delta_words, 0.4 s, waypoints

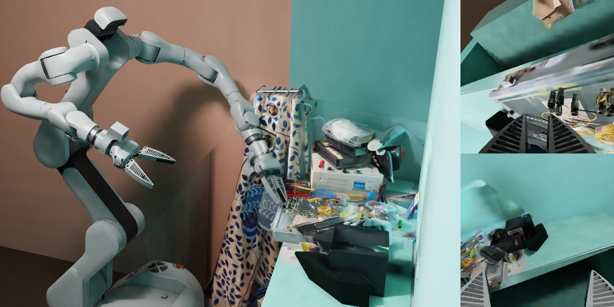R -219 615 1504, 87 38 -31, -43 28 -86, 119. L 186 801 1702, 36 67 -65, 75 20 63, 25. Camera 916, 0 34 94, 100 0 0

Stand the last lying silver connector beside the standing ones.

L right 2 up 4 near 17 tipnear 12 ccw 22 tipleft 21 open 1
